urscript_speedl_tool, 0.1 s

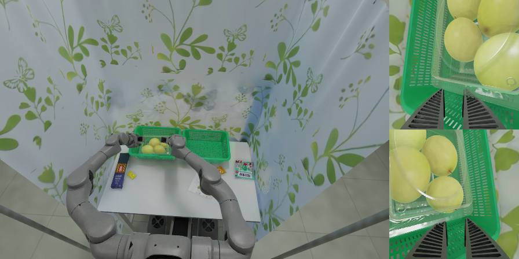R -121 1160 870, -16 78 60, 13 -59 80, 35. L -367 1172 872, 13 82 56, 8 55 -83, 36. Camera 1245, 2 76 65, 100 -3 0

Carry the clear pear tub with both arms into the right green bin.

speedl(in_tool([0.000, 0.000, 0.000, -0.02, -0.01, 0.00]), a=5) # right
rq_move(179) # right
speedl(in_tool([0.001, 0.004, 0.003, 0.00, 0.00, 0.00]), a=5) # left
rq_move(178) # left
